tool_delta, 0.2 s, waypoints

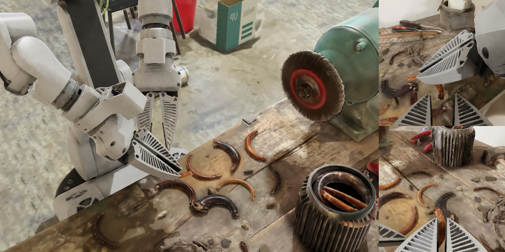R -32 681 594, 71 70 -8, -12 0 -99, 11. L -65 673 656, 3 63 -78, -100 0 -4, 32. Base. Camera 770, 0 69 73, 100 0 0

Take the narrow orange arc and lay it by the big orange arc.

R502496497500499500496 L500500500499501499501 B500500500
